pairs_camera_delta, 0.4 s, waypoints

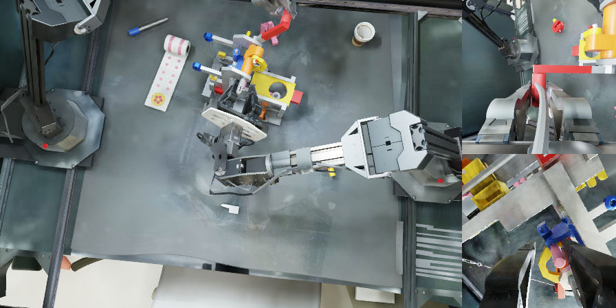R 32 -159 817, 18 -90 41, -81 -37 -46, 30. L 112 -275 706, 64 60 48, -58 -3 81, 15. Camera 919, 1 -19 -98

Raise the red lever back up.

R: position x=+0 y=+0 z=+1 rotation rx=-0.1 ry=+0.0 rz=-0.2 grip=+1 | L: position x=-35 y=-14 z=-9 rotation rx=-1.7 ry=+4.5 rz=-1.4 grip=-15
